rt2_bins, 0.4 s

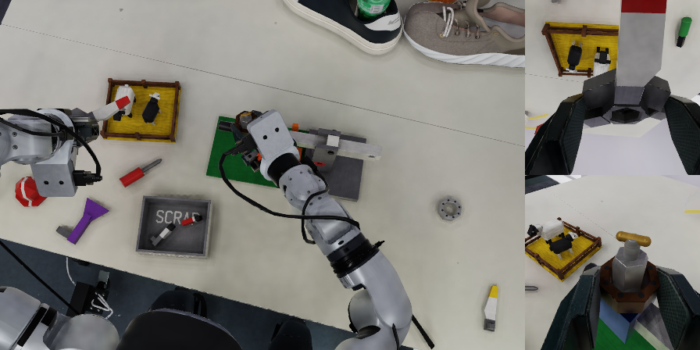R 394 56 136, 62 72 -31, 76 -65 1, 36. L 296 291 183, 39 12 -91, -28 96 1, 56. Camera 79 -60 947, 28 8 -96, 27 -96 0

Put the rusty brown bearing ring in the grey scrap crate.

0 128 129 159 127 128 128 176 128 128 128 128 128 128 114
